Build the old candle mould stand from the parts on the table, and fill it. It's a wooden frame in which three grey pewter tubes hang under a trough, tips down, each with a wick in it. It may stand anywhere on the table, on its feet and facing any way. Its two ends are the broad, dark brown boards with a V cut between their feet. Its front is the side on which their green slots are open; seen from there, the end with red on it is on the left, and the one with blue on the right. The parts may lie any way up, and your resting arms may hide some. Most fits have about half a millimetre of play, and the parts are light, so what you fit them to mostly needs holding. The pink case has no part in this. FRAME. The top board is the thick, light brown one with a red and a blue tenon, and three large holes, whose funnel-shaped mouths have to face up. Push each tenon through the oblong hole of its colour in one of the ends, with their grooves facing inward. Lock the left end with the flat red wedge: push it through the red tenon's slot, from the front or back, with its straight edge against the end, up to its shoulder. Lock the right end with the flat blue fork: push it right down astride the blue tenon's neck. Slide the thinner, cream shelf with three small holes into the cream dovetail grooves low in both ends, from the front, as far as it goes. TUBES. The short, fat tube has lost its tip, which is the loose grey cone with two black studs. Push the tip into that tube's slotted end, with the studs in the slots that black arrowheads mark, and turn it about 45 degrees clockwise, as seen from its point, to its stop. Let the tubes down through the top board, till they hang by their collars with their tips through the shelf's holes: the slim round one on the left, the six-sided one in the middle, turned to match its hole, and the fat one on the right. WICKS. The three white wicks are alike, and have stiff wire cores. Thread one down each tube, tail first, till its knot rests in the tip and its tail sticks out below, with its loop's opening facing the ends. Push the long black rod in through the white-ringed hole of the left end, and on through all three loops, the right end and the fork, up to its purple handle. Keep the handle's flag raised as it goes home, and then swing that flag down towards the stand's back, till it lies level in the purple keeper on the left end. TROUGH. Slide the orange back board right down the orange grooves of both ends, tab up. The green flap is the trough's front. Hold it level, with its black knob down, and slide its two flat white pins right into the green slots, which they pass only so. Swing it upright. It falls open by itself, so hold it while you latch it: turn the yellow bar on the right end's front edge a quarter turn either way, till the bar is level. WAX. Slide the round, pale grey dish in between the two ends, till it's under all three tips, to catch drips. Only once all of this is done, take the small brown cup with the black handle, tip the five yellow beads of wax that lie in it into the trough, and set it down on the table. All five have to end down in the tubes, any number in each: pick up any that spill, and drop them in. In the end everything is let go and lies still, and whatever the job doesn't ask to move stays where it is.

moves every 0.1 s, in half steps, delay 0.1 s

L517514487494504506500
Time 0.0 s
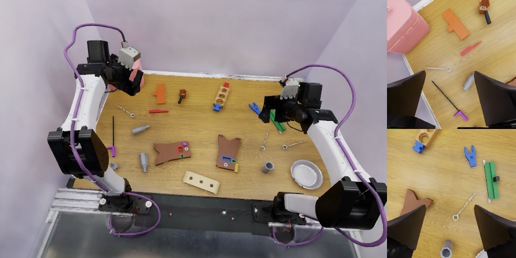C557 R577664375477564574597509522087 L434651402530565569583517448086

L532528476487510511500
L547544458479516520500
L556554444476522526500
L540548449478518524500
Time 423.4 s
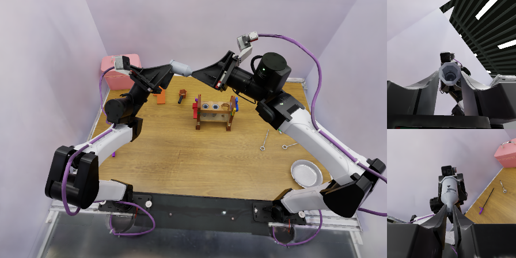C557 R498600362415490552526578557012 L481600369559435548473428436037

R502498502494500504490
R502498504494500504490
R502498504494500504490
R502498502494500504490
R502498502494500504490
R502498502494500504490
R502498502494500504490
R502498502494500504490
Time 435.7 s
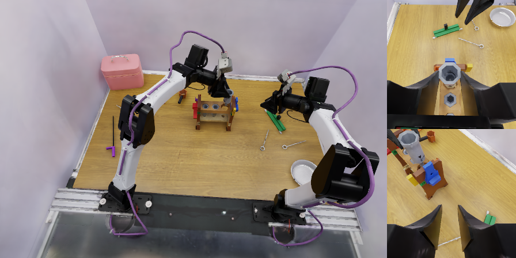C557 R572661389434538564570500572029 L537656396594535496496501400037

L498550504
L500540504502498498490
L500530506
L500526506
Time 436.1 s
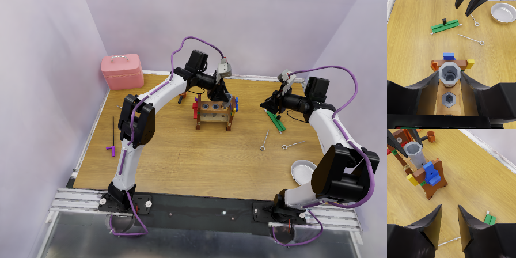C557 R572661389434538565570500572029 L536663396593536496496499400037

L500520506
L500518506
L498522504
L498520502
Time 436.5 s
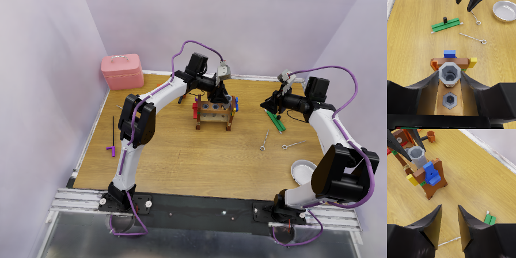C557 R572661389434538565570500572029 L537665396594535496496501400036

L498516502
L498510502
L498508502
L498508502
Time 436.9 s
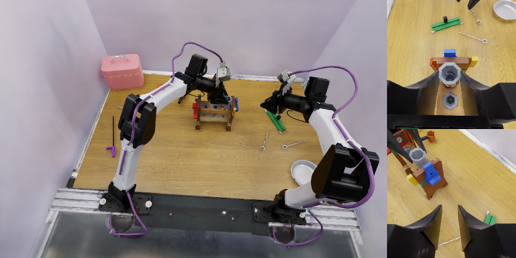C557 R572661389434538565570500572029 L537666396594535496496501400036

L498510502
L498508500
hold
hold
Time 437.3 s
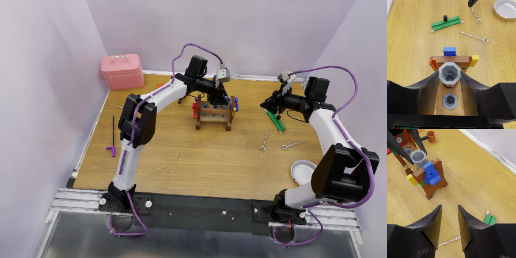C557 R572661389434538565570500572029 L537668396594535496496501400036

L498494502
L498492502
L498494500
L498494500
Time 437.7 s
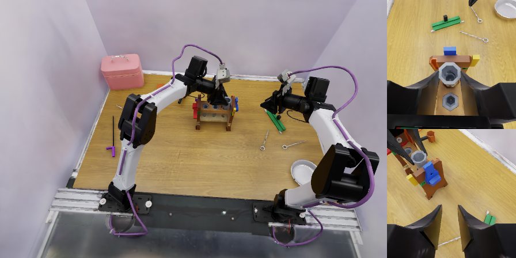C557 R572661389434538565570500572029 L537668396594534496496501400036

L498494500
L498494500
L498494500
L498494500
L498494500
L498494500
L498494500
L498494500
L498494500
L498494500
L498494500
L500494500
L500494498
L500494498
L502510496498500502490
L503526492496500502490
L502536494494500504490
L502548494494498504490
L502550494494498504490
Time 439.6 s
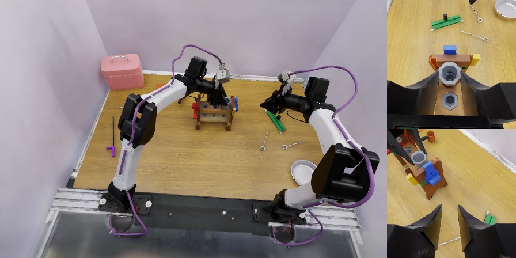C557 R572661389434538565570500572029 L536669396594535497496500400036

L502558494494498504490
L502566496494500506490
L502566496494500506490
L504556496494500504490
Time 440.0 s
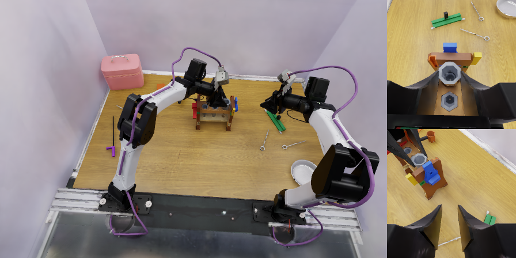C557 R572661389434538565570500572029 L536671396594535498497501400037

L506548496496502502490
L508538497498502500490
L506534498
L506536498
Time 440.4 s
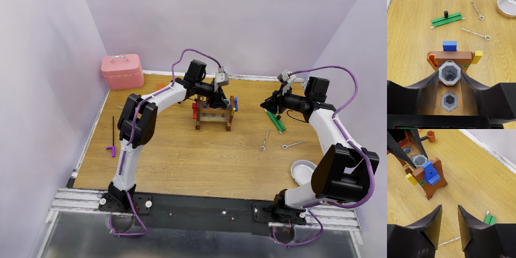C557 R572661389434538565570500572029 L536672396594534498497501400037

L506536498
L506534498
L508530497
L508528497
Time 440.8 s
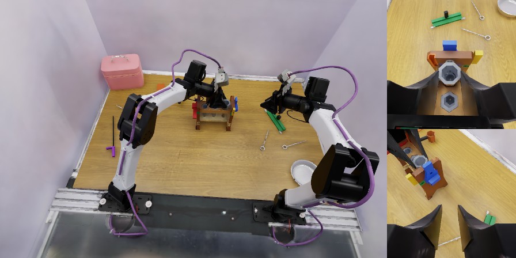C557 R572661389434538565570500572029 L536673396594534498497501400037

L506526498
L508524497
L508526497
L508526497
L508526497
L508526497
L508524497
L506524500
L502522500
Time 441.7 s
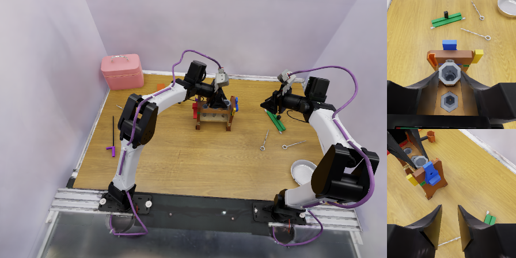C557 R572661389434538565570500572029 L536673396594534498497501400037

L500514498
hold
L500494498
L500494500
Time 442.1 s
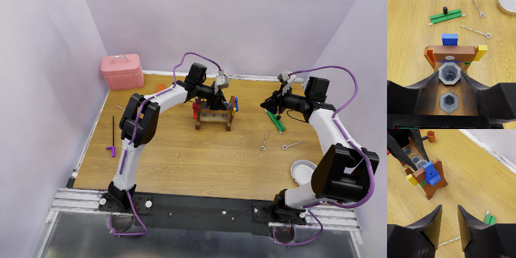C557 R572661389434538565570500572029 L537677396594535497497499400037

L500494500
L500494500
L500494498
L500494500
L500494500
L500494500
L500494498
L500494500
L500494500
L500494500
L500494500
L500494500
L500494500
L500494500
L500496498502502500526
L500494500502502500526
L500496500502502500525
L496510498
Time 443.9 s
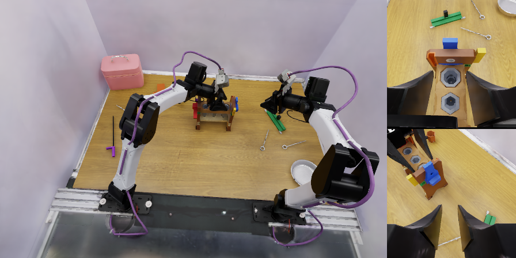C557 R572661389434538565570500572029 L537675396594534497496501400058

L498510498
L500506498
L500506500
L500504500
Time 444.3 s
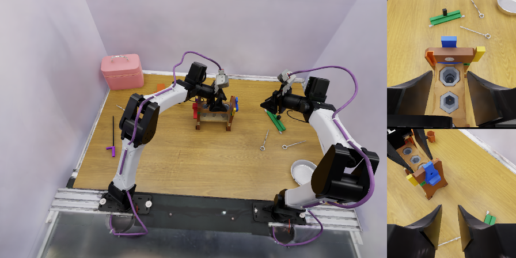C557 R572661389434538565570500572029 L537675396594535496496500400062

L500504502
L500504500
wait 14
R501508488494504494500 L494494502
R504514476489508489500 L490484505500498500500
R513526455482516479500 L486476505
R519532436476520470500 L484466503
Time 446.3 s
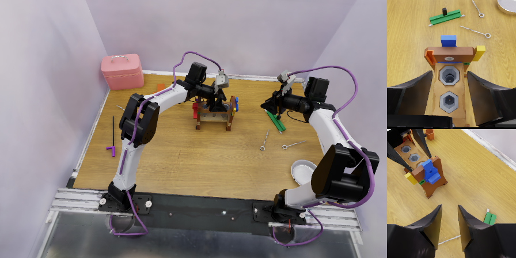C557 R573662388436541565571500570029 L536676396594535496496500400062

R526540418471522464500 L478452504
R525556406465520460500 L474434504
R525568404461520463500 L452414508504492496500
R523572408461518465500 L432400509506484496500
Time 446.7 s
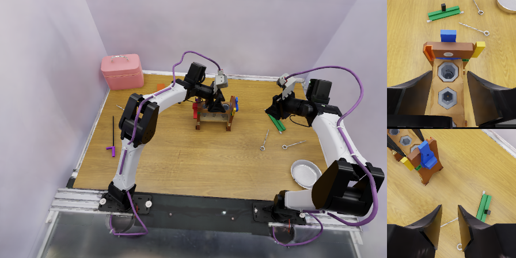C557 R577663380450554567577494563029 L534676396593537496497497400062

R522566414464516469500 L420394506508480495500
R522560420468516468500 L410410503504474498500
R524556420468516470500 L408434499500470500500
R524554422470516470500 L406456497494468502500
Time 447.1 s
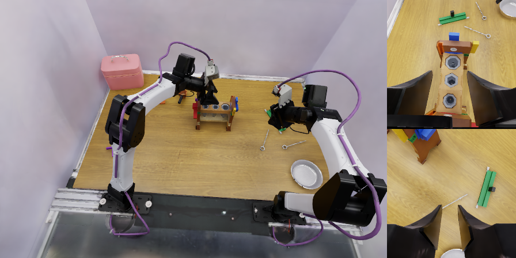C557 R580669370463569562581490558029 L524663397594535506506502400062

R526552420470516470500 L404464499496466502500
R526552420470516470500 L402464503498464500500
R526550420470516470500 L402464501500462500500
R526550420470518470500 L402466503502462498500
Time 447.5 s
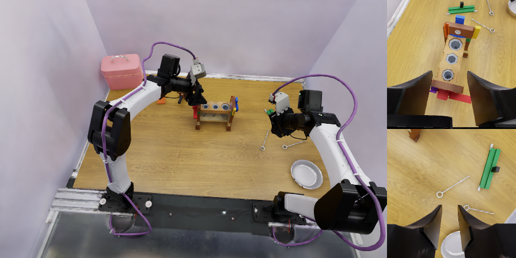C557 R582673363475578557583486555029 L511661395591538517519499402062

R526548418468518470500 L402470505504462498500
R528548418468520470500 L402476505504462498500
R530546418470522470500 L402484505502462498500
R532546417470522470500 L404488505502462498500
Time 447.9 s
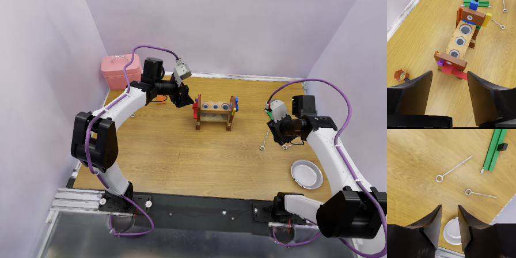C557 R585678354490587549583480552029 L494660394585539534537499407062

R532544417470522470500 L404490505504464498500
R532540417472522470500 L404496503504464498500
R534540417472522468500 L404498501504462498500
R534540415472522468500 L406500499504462498500
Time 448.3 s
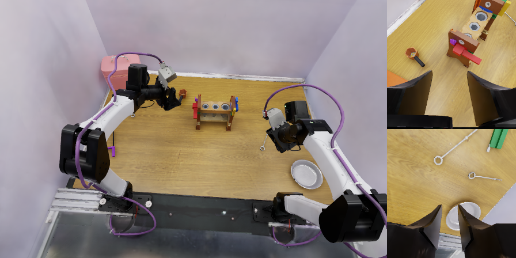C557 R588682346504592539584475548029 L479662393578540548553499415062

R537542409469524464500 L436492501504472498500
R543544399465526458500 L464484507506482498500
R546544392465528454500 L487480511506492498500
R550540390464528452500 L495486508504494496500
